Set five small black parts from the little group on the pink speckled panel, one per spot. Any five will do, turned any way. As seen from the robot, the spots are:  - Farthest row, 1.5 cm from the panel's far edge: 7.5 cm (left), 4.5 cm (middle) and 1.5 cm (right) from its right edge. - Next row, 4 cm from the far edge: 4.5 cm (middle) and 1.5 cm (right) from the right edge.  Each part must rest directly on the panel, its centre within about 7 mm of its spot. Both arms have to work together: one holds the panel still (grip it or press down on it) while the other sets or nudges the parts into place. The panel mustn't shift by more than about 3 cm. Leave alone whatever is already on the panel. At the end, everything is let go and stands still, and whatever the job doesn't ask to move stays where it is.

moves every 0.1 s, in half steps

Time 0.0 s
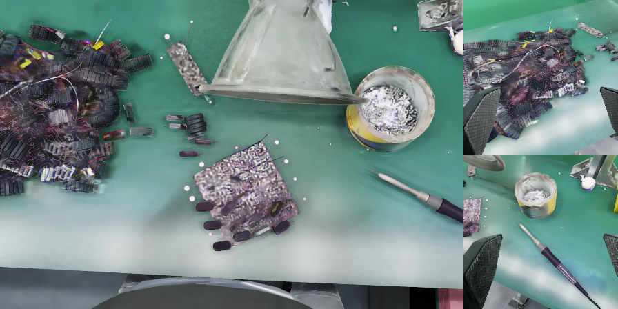C578 R573633266468560573593506536082e570625200 L434635274535556575591498459082e433631209

R488506503500494500460 L512504503500508502460
R476512504500486500460 L525508508498516502460
R453522510502472498460 L549514514498530504460
R435530513502462498460 L566520519498542506461
R415542516504450498464 L586532524499554508474e481484517
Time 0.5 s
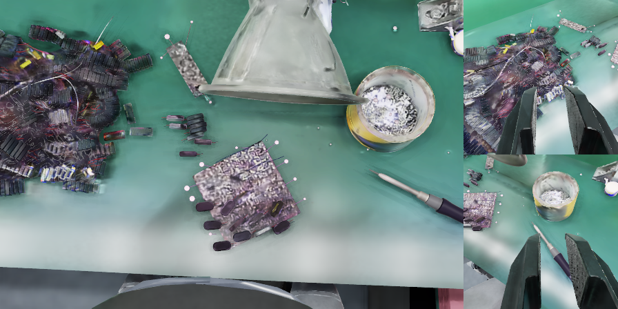C578 R565637268456559567586506551009e569627201 L443638277546559566582499443017e432631212

R403552517504444498481 L596542527497562510490e474480530
R393564518504438496500 L608554528497570508500
R387570519504436496500 L613562532496572506500
R387576517504434496500 L610572528495570508500
R387578515502434498500e513516565 L604580524495566512500
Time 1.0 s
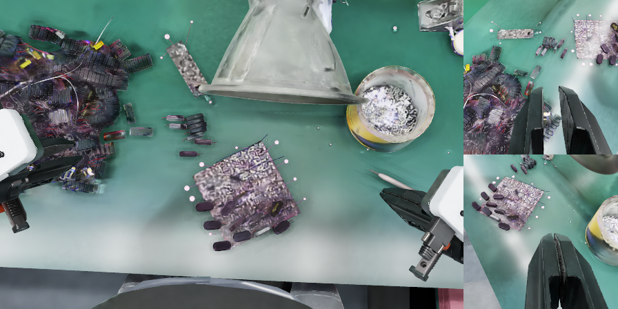C578 R541651275431559543554502584000e570631209 L467650284570563534543501410011e428629225

R394580510502438498500e507520570 L594584519495562510500
R402578505500442498500 L585584516495558510500
R418570502500452498500 L569574513495548510500
R428560501500458498500 L559566508497542510500
R448544498500470500500 L538546505499530508500
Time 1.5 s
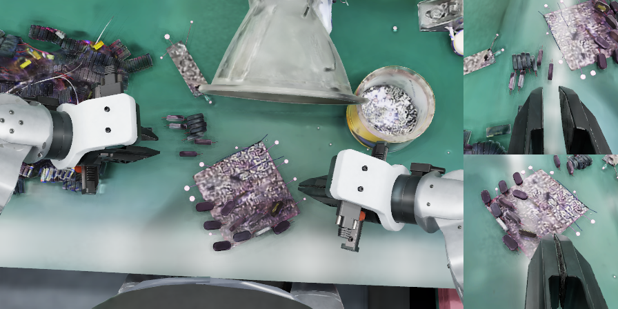C578 R523666279422560516521501598000e569636224 L484666288573568505507499400011e433633242

R462530499500478500500 L527532506500522506500
R480514498502488500500 L515512507502512504500
R488500499502492500500 L509500507504506502500
R492494499 L505492508
R494492500 L505488508506504498500
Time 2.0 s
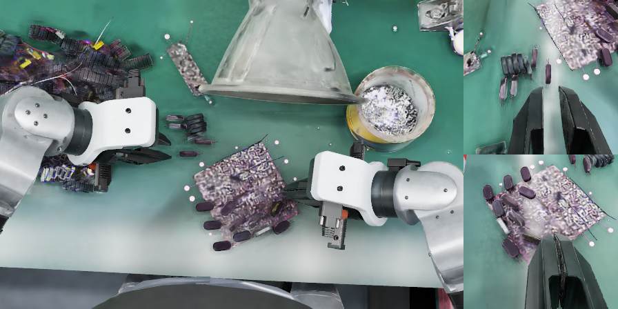C578 R520670278421561510514502599000e567637227 L486670288572570499501497400011e435634245

R494492502 L505488508506502498500
R494492502 L505488508506502498500
R494492502 L503488508
R496494500 L503492508
L502494504
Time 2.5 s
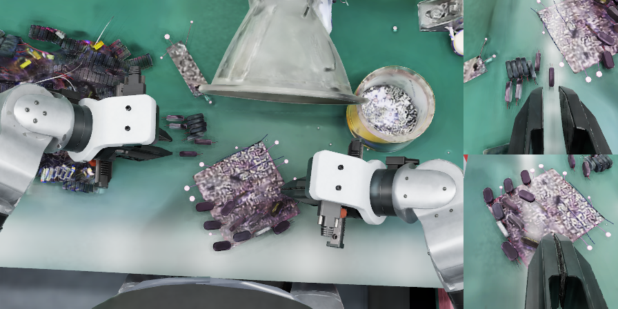C578 R519669278421560510513501599000e567637227 L487669289572569500500500400011e436634246

hold
hold
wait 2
L510510497
L518520497502502498500
L518530497
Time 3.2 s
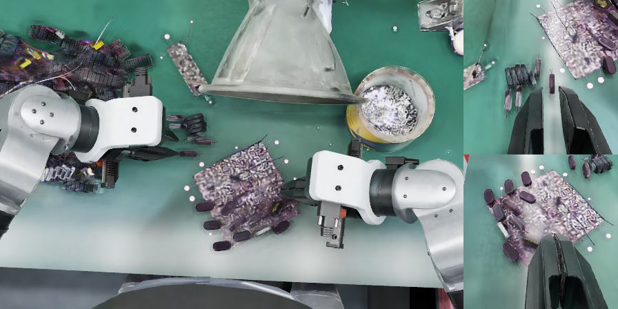C578 R519669278421560510513501599000e567637227 L489670289573568500499501400011e437635246

L512536497
L508534495
L506528496
L502520496
L502516496
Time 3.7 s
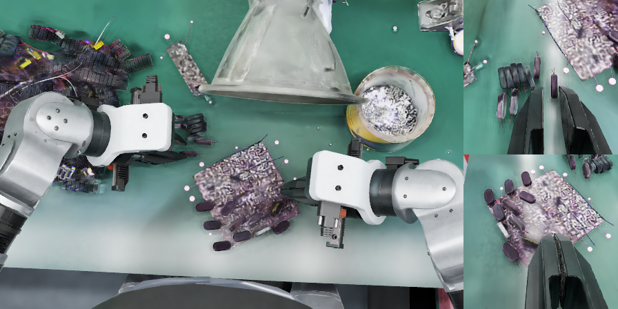C578 R519669278421560510513501599000e567637227 L490674289573568500499501400011e439637246

L502510496
L502508496
R500510500502500502500 L502506496498500502489
R500518500502500504500 L502506496498500500489
R502526500 L500500496
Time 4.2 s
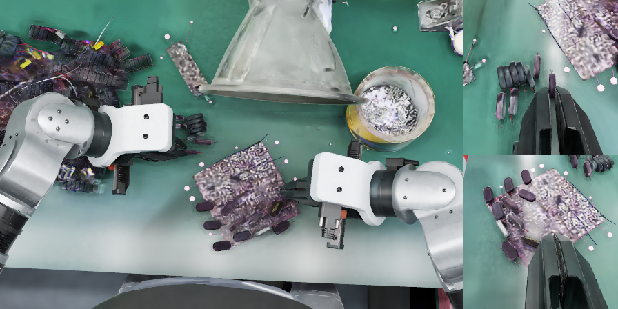C578 R519670278420559510513500599000e567638227 L490675289573568500499501400004e439637246

R502530500 L498492496
R500526498 L496478496
R500522498 L492466499
R498518498 L504470494500490500497
R498516498 L517480487500482498497
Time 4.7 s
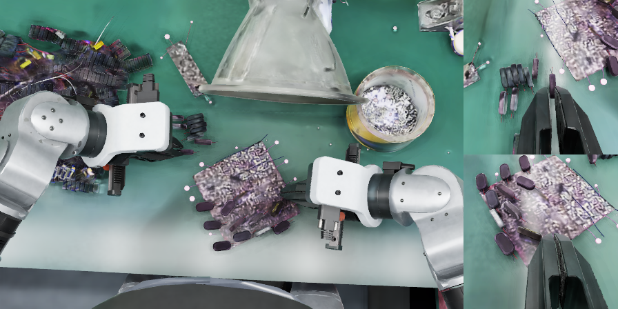C578 R519674278420559510513500599000e566638227 L490671288572569502501501400004e438636245

R498512498 L537486483500464498497
R500510500 L551486482500450498497
R498508500 L561490489500438500497
R498510500 L562498497500432502497
R500510498 L556508504498434504497
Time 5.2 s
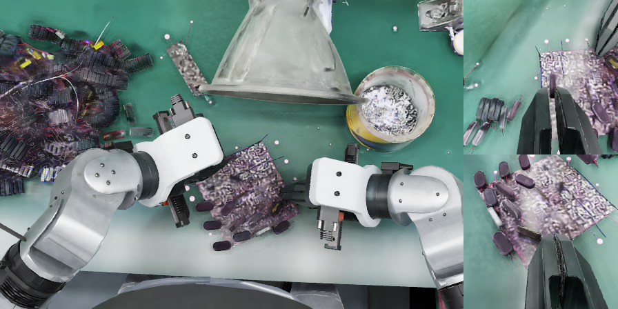C578 R519675278419558510512499599000e565639227 L504669286568566531542499409004e447644238

R500508498 L549516506496438506497
R500508498 L533518506496454506497
R500508498 L522516500498468506497
R500508498 L510522497500486506497
R502508498 L508526493
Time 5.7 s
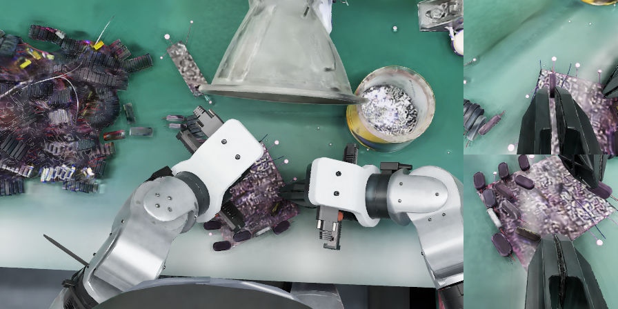C578 R519675278419558511512499599000e565639227 L509672287555568548566499425004e462649234

R502506498 L504524496
R502506498 L508518495
R502506498 L508512493
R502506498 L508508493
R502506498 L507506491
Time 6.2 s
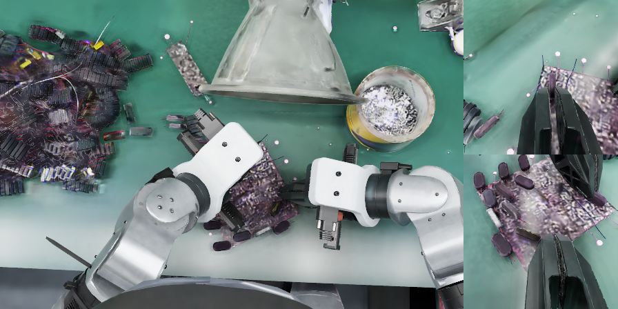C578 R519675278419558511512499599000e565639227 L509674288555568549566501425004e461650233

R502506498 L505506492
R502506498 L505506490
R502506498 L505506490
R502506498 L505506490
R502506498 L503506492
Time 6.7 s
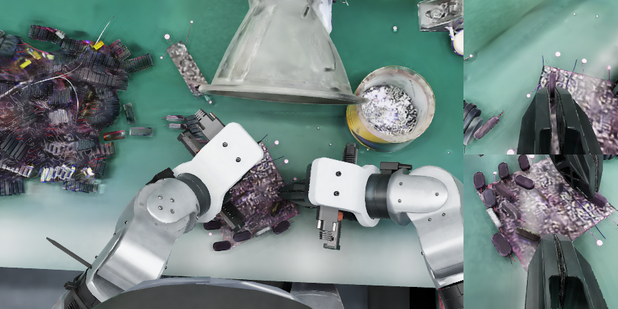C578 R519675278419558511512499599000e565639227 L509674288555568549566501425004e461650232

R502506498 L503504492
R502506498 L502504494
R502506498 L502504494
R502506498 L502504494
R502506498 L502504494
R502506498 L502504494
R502506498 L502504496
R502506498 L502504496
R502506498 L502504496
R502506498 L500504496
R502506498 L500504496
R502506498 L500504496
R502506498 L500504496
R502506498 L500504496
R502506498 L500504496
R502506498 L501502492
R502506498 L503502490
R502506498 L505502490
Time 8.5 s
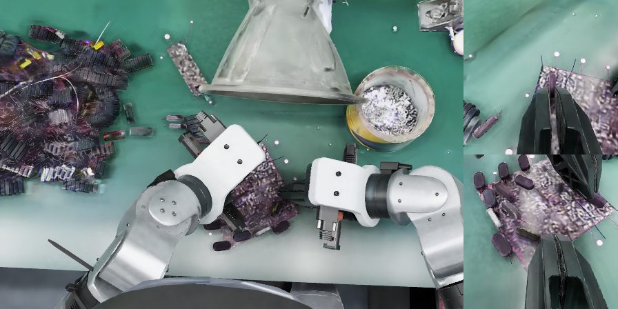C578 R519675278419558510512499599000e565639227 L510674288554568550566502425004e462650232

R502506498 L503502492
R502506498 L504502494498500500514
R502506498 L504502494498500498507
R502506498
R502506498 L501492508
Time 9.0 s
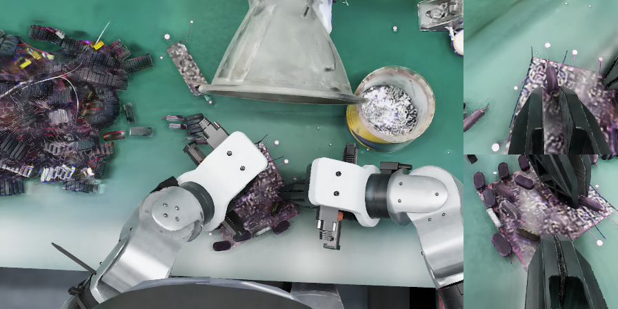C578 R519675278419558510512499599000e565639227 L510676285554570547566500425011e462650231

R502506498 L501492508
R502506498 L501492508
R502506498 L500494506
R502506498 L498488500
R502506498 L494482496
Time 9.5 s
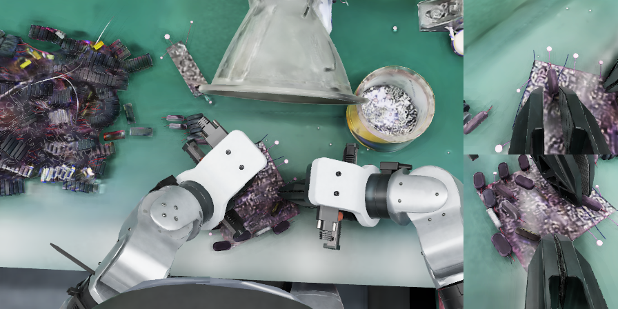C578 R519675278419558510512499599000e565639227 L510675286555568548566500425011e461650231

R502506498 L489476493
R502506498 L489472491
R502506498 L478476502500512502500
R502506498 L467484513500522502500
R502506498 L444492528498540502500
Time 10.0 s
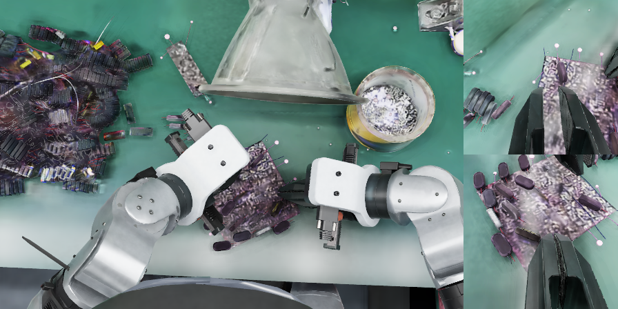C578 R519675278419558511512499599000e565639227 L505670286558569543558502419011e455647236

R502506498 L435490537498552498500
R502506498 L417492548500562498500
R502506498 L414490551500566494500
R502506498 L414496553502564494500
R502506496 L418500550502560494500
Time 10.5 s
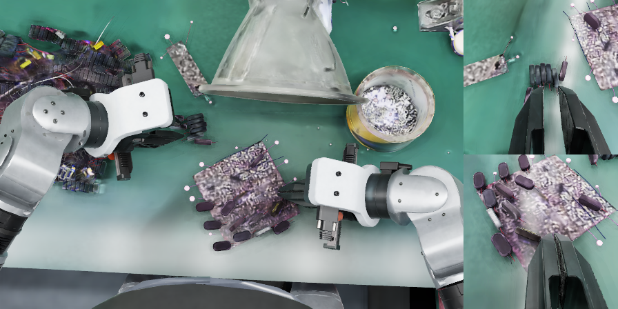C578 R519675278419558510512499599000e565639227 L488670296571570510513501401011e439636247

R502506496 L433504539502544496500
R502506498 L444506526500532498500
R502506498 L467514515500514500500
R502506498 L483518511
R502506498 L494518506
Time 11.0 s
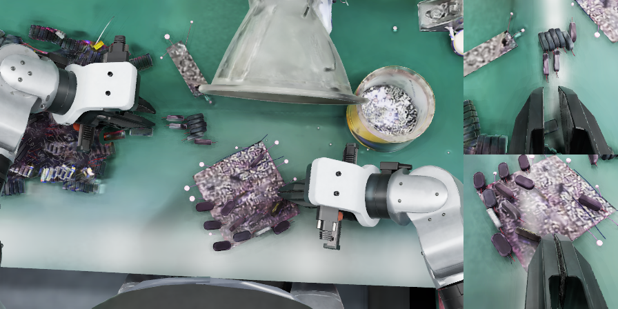C578 R519675278419558511512499599000e565639227 L481674299573569495493499400011e441632255

R502506496 L497510510
R502506498 L501504512e497490508
R502506498 L501502512e497488508
R502506498 L503496510
R502506498 L501494510
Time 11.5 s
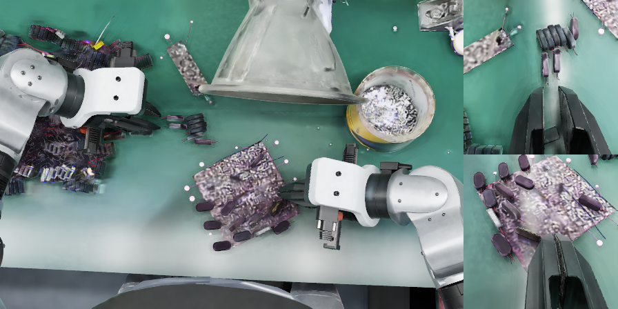C578 R519675278419558511512499599000e565639227 L482677298572569494492500400011e441632256

R502506498 L497492510
R502506498 L495492512
R502506498 L495492512
R502506498 L495492512
R502506496 L495492510
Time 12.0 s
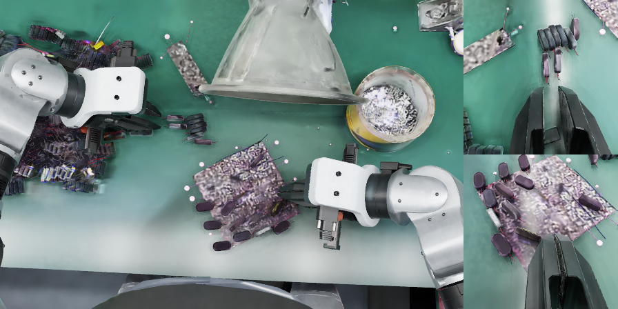C578 R519675278419558511512499599000e565639227 L482676299572569495493500400011e441632256

R502506496 L497492508
R502506498 L498494506
R502506498 L500496504
R502506498
R502506498
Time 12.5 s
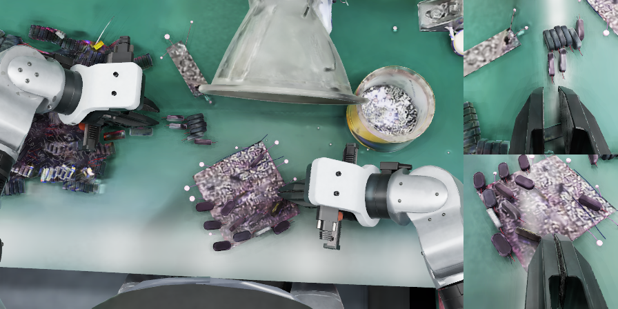C578 R519675278419558511512499599000e565639227 L482676300572569496494501400011e441632256

R502506498
R502506498
R502506498
R502506498 L502502500500496498500
R502506498 L504502502500492498500
R502506496 L510502499500494500500
R502506498 L512504499
R502506498 L512504497
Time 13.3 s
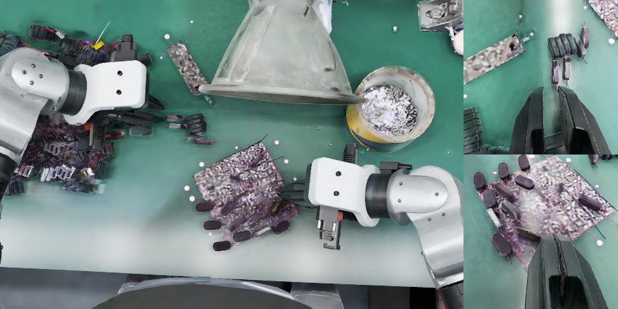C578 R519675278419558511512499599000e565639227 L483675300573568500498502400011e441632255

R502506498 L510508495
R502506498 L510506495
R502506498 L506508496
R502506498 L502508496498502502489
R502506498 L500506496498502502489
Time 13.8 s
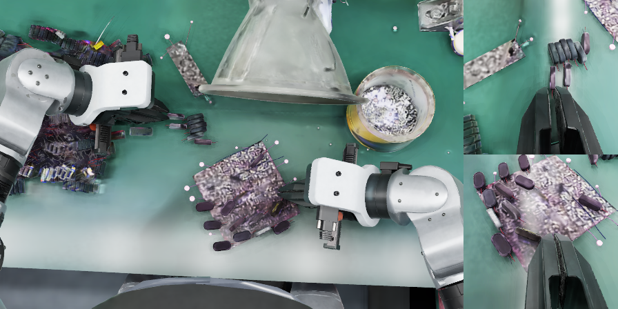C578 R519675278419558511512499599000e565639227 L485675300573568499498501400004e441632256

R502506498 L500506496
R502506498 L500506496
R502506498 L500506496
R502506498 L498498496
R502506498 L494490496
R502506498 L494476498
R502506498 L494466500
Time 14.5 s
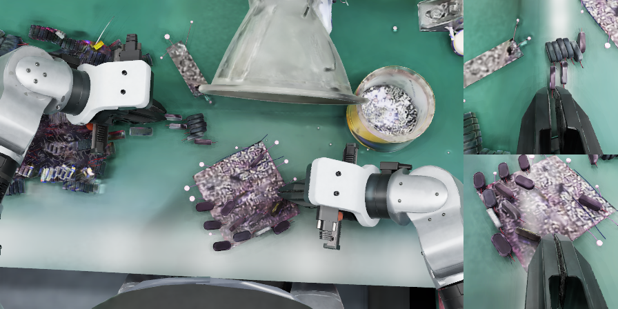C578 R519675278419558511512499599000e565639227 L484674300572570498497501400004e440631256

R502506498 L498472502
R502506496 L500482502e488488499
R502506498 L500490502e492490501
R502506498 L500492502
R502506498 L504494502
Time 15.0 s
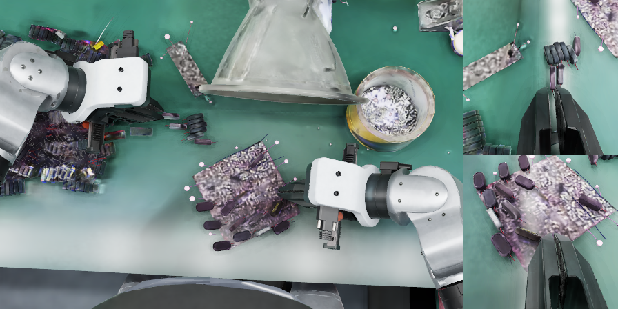C578 R519675278419558511512499599000e565639227 L483672299572570498497500400004e439630256

R502506498 L500494504
R502506498 L500494504
R502506498 L500494504
R502506498 L498496502
R502506498
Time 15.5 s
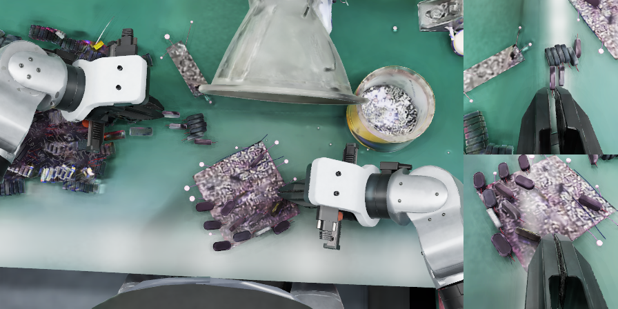C578 R519675278419558511512499599000e565639227 L483671300572569498497500400004e438630255

R502506498
R502506498
R502506496
R502506498 L511500483500496500497
R502506498 L520498466500492500497
R502506496 L540494439500486500497
R502506498 L557490426500482498497
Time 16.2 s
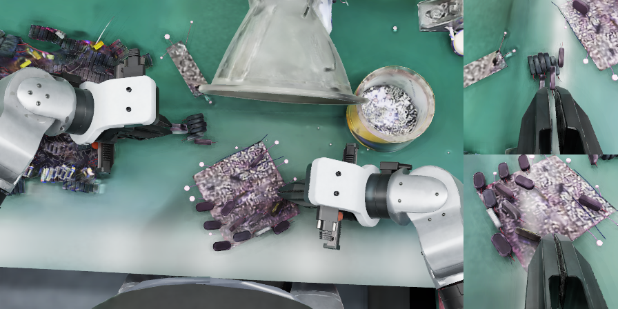C578 R519675278419558511512499599000e565639227 L487671293572569503504500400004e436632250

R502506498 L581490424500476498497
R502506498 L595492431502470500497
R502506498 L601500450500466502497
R502506498 L596510467498468502497
R502506496 L569518485498474506497
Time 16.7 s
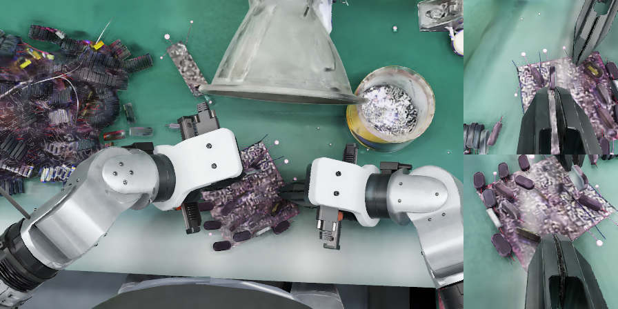C578 R519675278419558511512499599000e565639227 L509669282572566519526499404004e443641244

R502506496 L546520497501480508497
R502506498 L522526498500490506497
R502506498 L510530495
R502506498 L502530496
R502506496 L502524494
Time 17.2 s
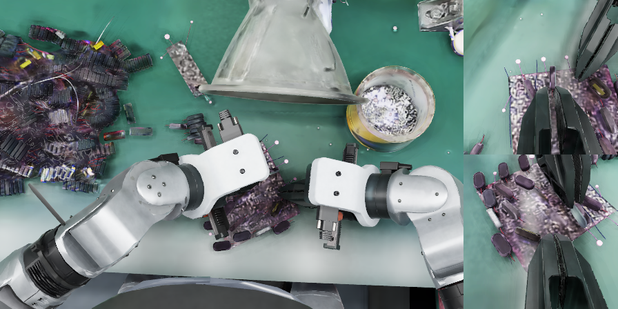C578 R519675278419558511512499599000e565639227 L513673282569568524533500406004e449644244

R502506498 L502516494
R502506498 L504512494
R502506496 L504508494
R502506498 L504508494
R502506498 L503506492
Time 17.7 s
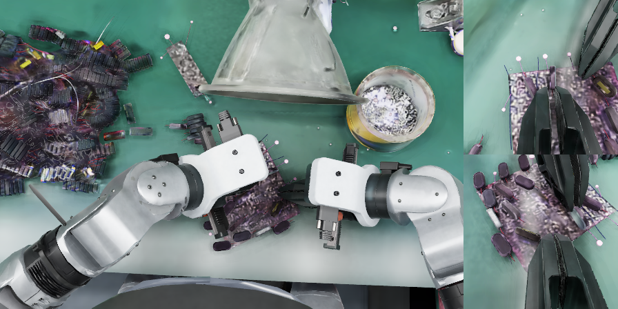C578 R519675278419558511512499599000e565639227 L513674282569568524533500406004e449644243

R502506496 L503506492
R502506498 L504504494
R502506498 L502504494
R502506496 L502504494
R502506498 L502504494
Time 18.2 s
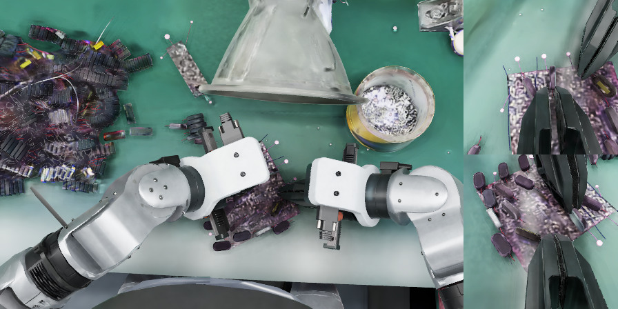C578 R519675278419558511512499599000e565639227 L513675282569568525533502406004e449644243

R502506498 L500504496
R502506498 L500502496
R502506496 L500502496
R502506498 L500502496
R502506498 L500502496
R502506498
R502506498
R502506496 L498502496
R502506498 L494502496
R502506498 L496502496
R502506498 L496502498
R502506496 L496502502500498502514
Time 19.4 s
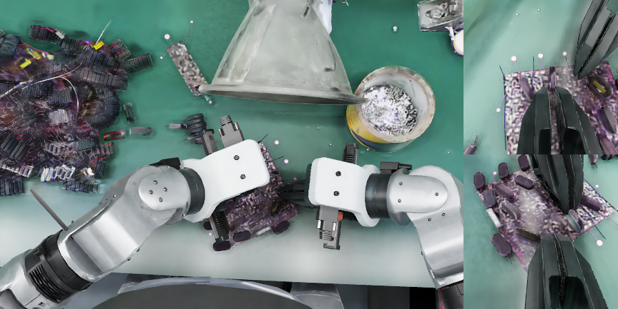C578 R519675278419558511512499599000e565639227 L513675281569568524532501405005e449644242

R502506498 L496502502500498502507
R502506498 L496500504
R502506496 L501492510
R502506498 L501492510
R502506498 L501492508
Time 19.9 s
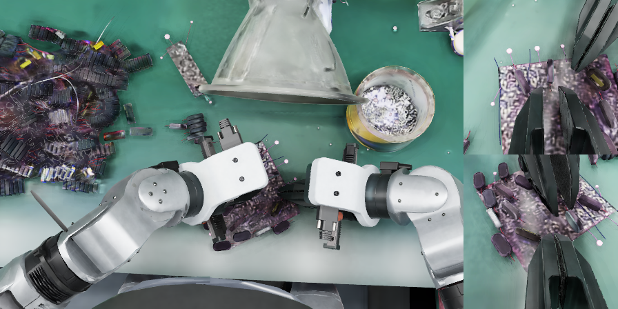C578 R519675278419558511512499599000e565639227 L512676280568569523533500405011e449644242

R502506496 L501494508
R502506496 L498488504
R502506496 L494482500
R502506498 L488476497
R502506498 L485472493
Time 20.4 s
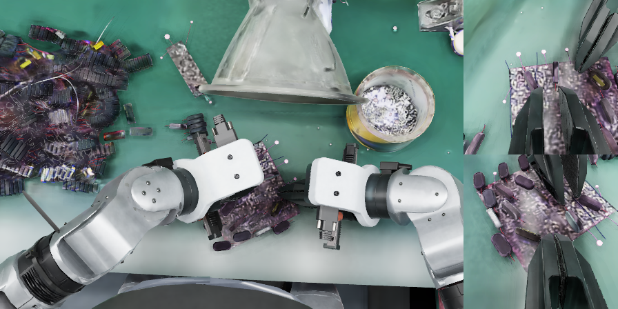C578 R519675278419558511512499599000e565639227 L511672281568568526533502406011e447643242

R502506496 L477476490498508500500
R502506498 L467482488498516500500
R502506498 L446486504498526500500
R502506496 L437482519500534496500
R502506498 L429488545500536496500
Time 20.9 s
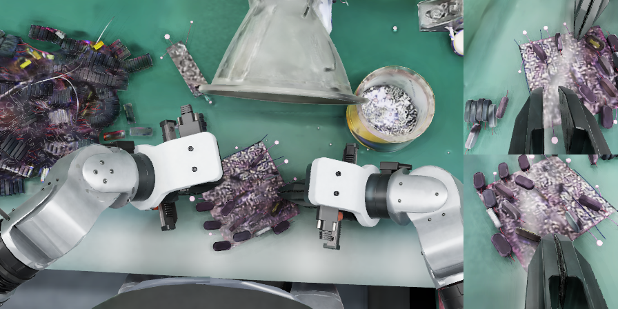C578 R519675278419558511512499599000e565639227 L500669282570570513517502401011e438636245

R502506498 L433492563500536496500
R502506496 L437498573500532496500
R502506498 L439506571498526498500
R502506498 L450512554498518500500
R502506498 L463512539498512502500
